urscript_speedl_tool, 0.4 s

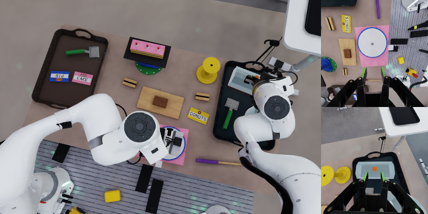R 420 904 321, 23 82 53, 92 0 -40, 48. L -45 829 67, 0 100 0, -19 0 -98, 51. Camera 1048, 0 98 22, 100 0 0

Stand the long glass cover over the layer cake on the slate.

speedl(in_tool([-0.001, 0.001, 0.070, 0.00, 0.00, 0.00]), a=5) # right
rq_move(115) # right
speedl(in_tool([-0.077, -0.008, 0.043, 0.00, 0.01, 0.48]), a=5) # left
rq_move(108) # left
